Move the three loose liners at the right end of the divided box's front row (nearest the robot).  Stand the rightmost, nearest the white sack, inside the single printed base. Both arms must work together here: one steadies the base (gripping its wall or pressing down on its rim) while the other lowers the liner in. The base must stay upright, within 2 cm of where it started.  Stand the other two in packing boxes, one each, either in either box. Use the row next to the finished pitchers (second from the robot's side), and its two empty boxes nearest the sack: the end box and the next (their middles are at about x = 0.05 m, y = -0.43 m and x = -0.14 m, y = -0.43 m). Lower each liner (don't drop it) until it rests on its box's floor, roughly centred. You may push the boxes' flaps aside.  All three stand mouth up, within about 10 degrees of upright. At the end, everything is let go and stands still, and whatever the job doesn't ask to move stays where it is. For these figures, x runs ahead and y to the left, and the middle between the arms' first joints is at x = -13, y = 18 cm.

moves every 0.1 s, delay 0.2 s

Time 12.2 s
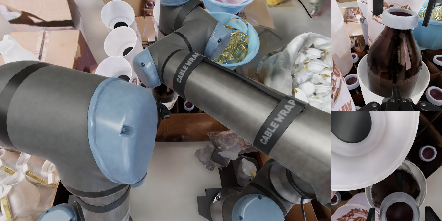C565 R503636353494600501574505433070 L496659338523547585597501474000

R590490494500500496500 L481442461493498501514
R574498495500500497500 L481450465493497501514
R580507494500500496500 L475446464490495501514
R558507495 L478457469490495501514
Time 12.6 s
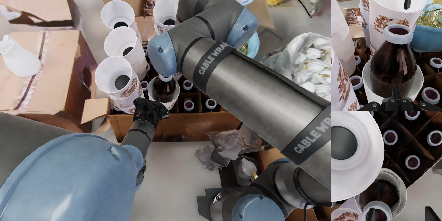C565 R519632352496600500574503433070 L493648332522550584597500475000

R563521496 L471453475487492502533
R546518497 L472459479487492502527
R555531498500500498500 L464448483483488502527
R541525499 L469455485485489502527
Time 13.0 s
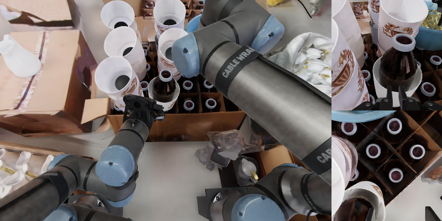C565 R534635351499600500574501433070 L487637325517558580598499480014

R544542500 L464448485482487502537
R545557501 L460443484480486503521
R544576502 L462447485481487502529
R542590503 L465451487483488502529
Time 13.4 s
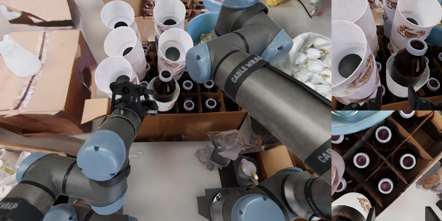C565 R544643351500600500575500433070 L479626322508569572599499489041

R537591503 L475465489488492501519
R533588503 L484477493493495501508
R527573502 L491487496497497501500
R521559502 L496493498
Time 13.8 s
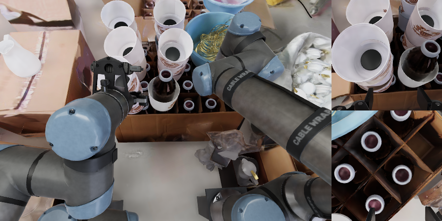C565 R554664352500600500575500433070 L471616320501578562600500498070

R514540501 L498496500
R509524501 L499497500
R505513501 L500497500
R503506500 L500498500
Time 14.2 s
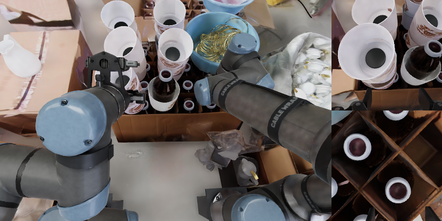C565 R559678352500600500575500433070 L470615319500579562600501500070

R502503500 L500498500
L500498501
L500498501
L500498501
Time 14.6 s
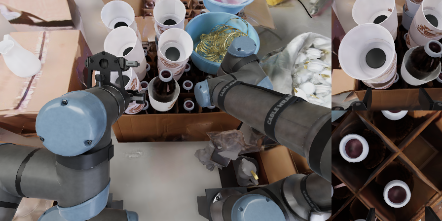C565 R559679352500600500575500433070 L470615319500579562600501500070

L500498501
hold
hold
hold
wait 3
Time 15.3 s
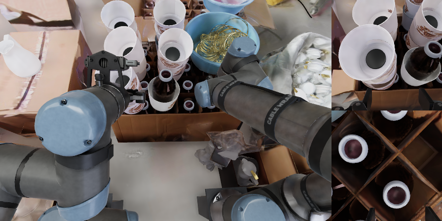C565 R559679352500600500574500433070 L470614319500579562600501500070

R500509500
R500518500
R500532500
R500543500
R500546500
R500545500
R500537500
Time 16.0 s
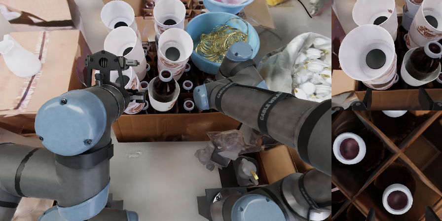C565 R559687352500600500574500433070 L470614319500579562600501500070

R500530500
R500520499
R500513499
R500507499500500500460
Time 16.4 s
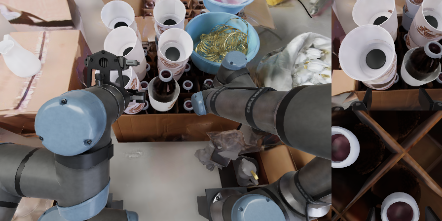C565 R559696352500600500574500433070 L470614319500579562600501500070

R500503500500500500460
R500502500500500500460
hold
R500500500500500500460
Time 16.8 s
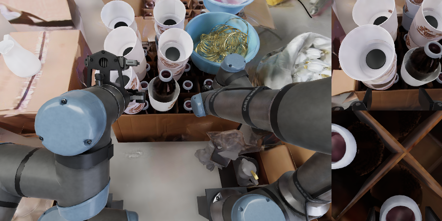C565 R559697352500600500574500433056 L470614319500579562600501500070

R500500500500500500460
R500500500500500500460
R500489500500500500460
R500478500
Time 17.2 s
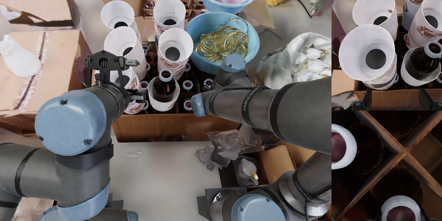C565 R559697352500600500574500433048 L470614319500579562600501500070

R500455501
R500435502
R499415502
R499400502
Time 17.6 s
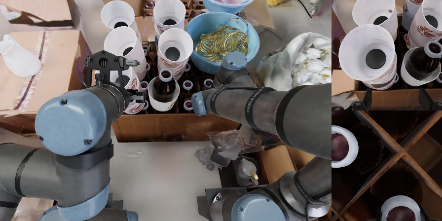C565 R559691352500600500574500433048 L470614319500579562600501500070

R500391501
R500385500
R500383500
R500381499
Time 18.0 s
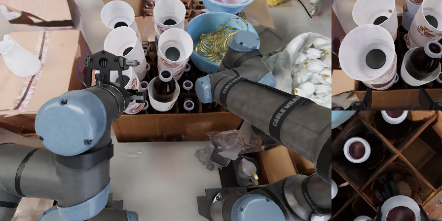C565 R559664353500600500574500433048 L470614319500579562600501500070

R506383493
R511385486
R528408466500507500490
R544430448500513500490
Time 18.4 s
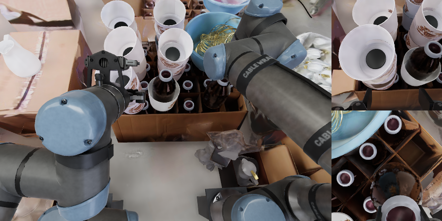C565 R560637352500600500574500433048 L470614319500579562600501500070

R558457432500518500490
R567477422500520500490
R571492415500521500490
R573500413500522500490
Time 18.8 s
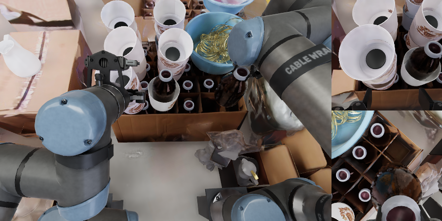C565 R571624340500600500567499426048 L470614319500579562600501500069

R574504412500522500490
R574506411500522500490
R574506411500522500490
R574507410500522500490
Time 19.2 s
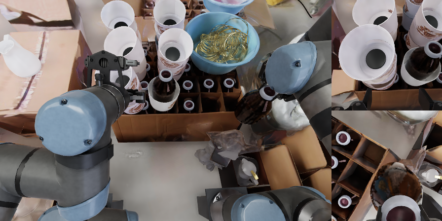C565 R591624316500600499550499414048 L470614319500579562600501500069

R574507410500521500490
R574507410500521500490
R574506410501521500490
R574506411501522500490
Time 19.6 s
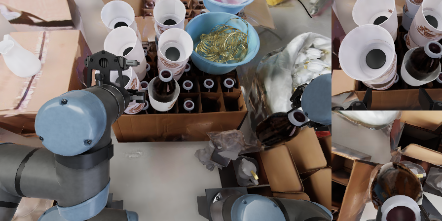C565 R607626298500600499536499407048 L470614319500579562600501500069

R569506416500521500490
R564505421500519500490
R552504435500516500490
R542504448500512500490
